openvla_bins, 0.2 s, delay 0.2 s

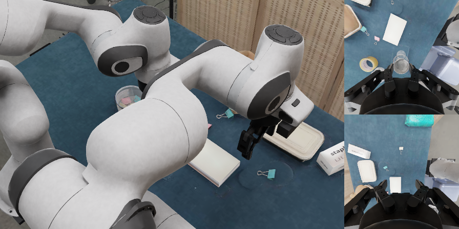R 200 68 1068, 0 65 76, -67 57 -48, 85. L -47 -6 1229, 1 63 77, -32 73 -60, 47. Camera 1178, 0 -63 -78

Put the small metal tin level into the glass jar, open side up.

128 128 128 128 128 128 255 128 132 133 128 128 128 19
